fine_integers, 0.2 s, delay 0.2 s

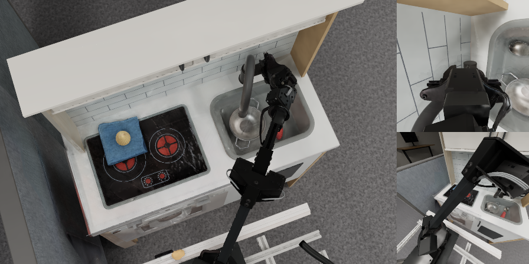R 435 -279 141, 67 0 -74, -74 0 -67, 22. Camera 2 39 1325, 26 -9 -96, -31 -95 0
43510,-27855,14130,-17976,17914,-6916,2244

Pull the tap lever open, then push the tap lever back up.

45211,-27690,14908,-18388,18004,-6701,2122
